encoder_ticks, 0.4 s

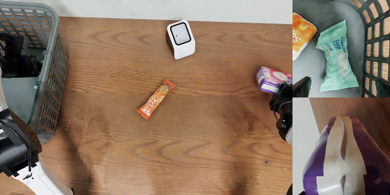R joints -23 97 45 17 -6 88, 414 -423 105, 78 -25 -57, -53 21 -82, 40. L joints 32 125 111 -59 22 25, 454 444 139, 42 -17 -89, -1 -98 18, 69. Camera 69 56 888, 36 0 -93, 2 -100 1
1784,3148,2563,2236,1981,3053,40,2416,3470,3310,1374,2295,2336,69

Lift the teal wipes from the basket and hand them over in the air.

1769,3151,2538,2284,1978,3038,0,2413,3477,3284,1375,2284,2324,69
